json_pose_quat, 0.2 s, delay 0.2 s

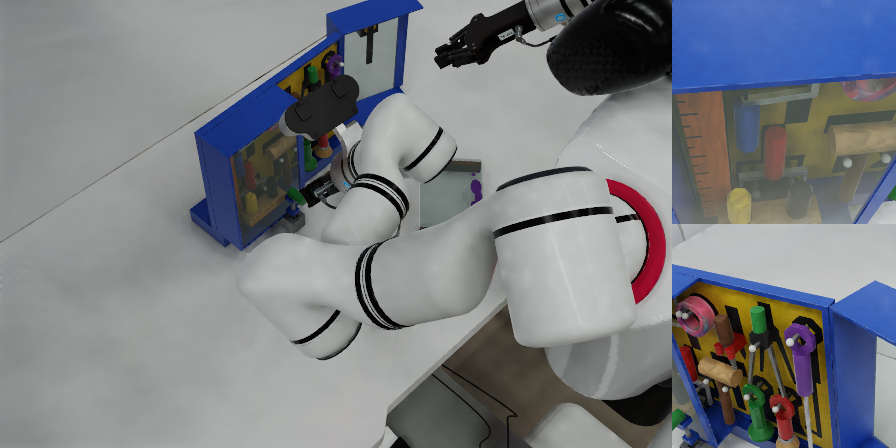R 417 -181 205, 59 54 -60, 59 -79 -13, 14. L 409 71 135, 57 -12 -81, -11 -99 6, 0. Camera -146 582 1050, 43 -42 -80, -70 -72 0
{"right": {"position": [0.417, -0.181, 0.205], "rotation": [0.196, -0.857, -0.255, -0.404], "gripper": 0.014}, "left": {"position": [0.409, 0.071, 0.135], "rotation": [0.046, 0.951, -0.045, 0.302], "gripper": 0.000}}

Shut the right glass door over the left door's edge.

{"right": {"position": [0.483, -0.194, 0.249], "rotation": [0.124, -0.920, -0.168, -0.332], "gripper": 0.007}, "left": {"position": [0.364, 0.131, 0.149], "rotation": [0.118, 0.905, -0.169, 0.372]}}
